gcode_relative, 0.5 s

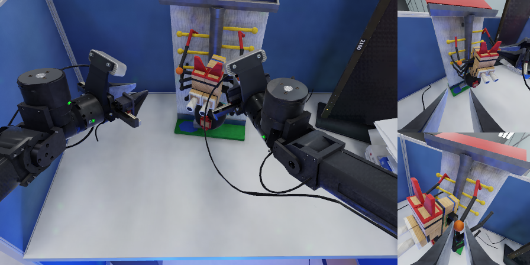R 469 -107 330, 97 23 -11, 25 -93 27, 18. L 435 112 328, 74 -64 -21, -66 -75 1, 36. Camera -2 2 703, 65 -3 -76, -3 -100 1

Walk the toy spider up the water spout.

T1 G91 G1 X0.9 Y-2.5 Z19.9 A-6.8 B3.5 C0.5 S10.9
T2 G91 G1 X0.0 Y0.0 Z0.0 A0.0 B0.0 C0.0 S36.3
